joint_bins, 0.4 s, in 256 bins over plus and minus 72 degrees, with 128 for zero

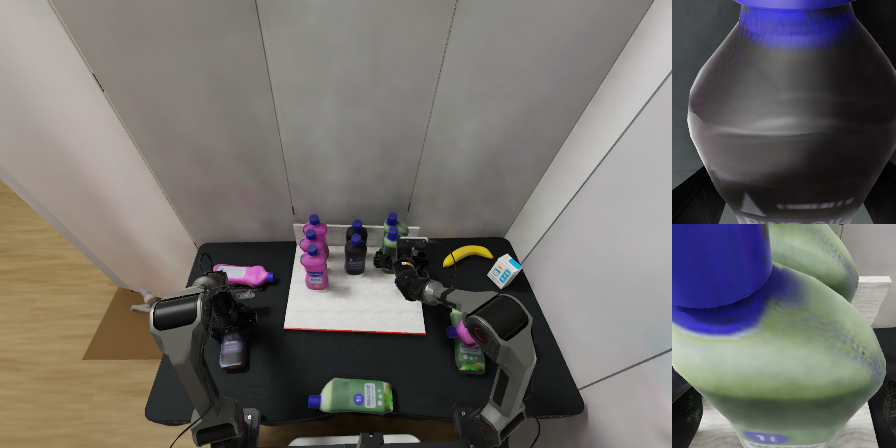R joints 31 109 -60 76 -31 -56, 470 -152 137, 84 -4 -54, -5 -100 1, 99. L joints 11 112 -58 1 58 4, 250 363 24, -32 -4 -95, 13 -99 0, 70. Camera -115 41 975, 65 0 -76, -2 -100 -2

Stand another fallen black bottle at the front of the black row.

125 108 150 114 142 124 255 121 101 144 111 114 137 76
